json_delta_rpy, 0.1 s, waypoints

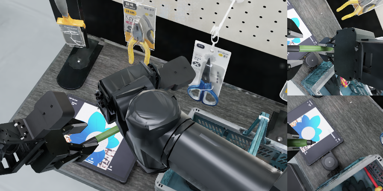R 461 65 210, 15 16 -98, -53 -82 -21, 14. L 382 110 244, 67 -32 -67, -54 -83 -14, 39. Camera 121 -151 943, 48 25 -84, 45 -89 0

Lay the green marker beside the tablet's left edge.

{"right": {"position": {"x": -0.5, "y": -0.9, "z": -1.2}, "rotation": {"roll": -0.2, "pitch": -0.1, "yaw": 0.1}, "grip": 0.00}, "left": {"position": {"x": 0.4, "y": 0.3, "z": -0.4}, "rotation": {"roll": 0.0, "pitch": 0.0, "yaw": -0.1}, "grip": 0.38}}
